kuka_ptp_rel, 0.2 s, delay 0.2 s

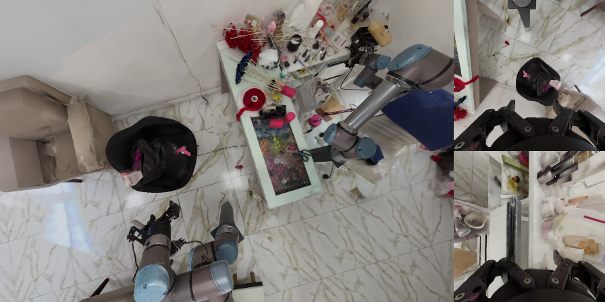R joints 25 -45 109 -191 -57 54, 538 -982 -3, 70 -23 -68, 65 -21 73, 87. L joints 72 -126 112 -103 -81 -16, 378 534 428, 48 0 -88, -1 100 0, 88. Camera 361 221 1114, 8 -6 -99, -58 -81 0

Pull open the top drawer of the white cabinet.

R: PTP_REL {A1 -0.97, A2 -0.72, A3 1.83, A4 -0.57, A5 0.55, A6 -0.97}
R: GRIP(87.5)
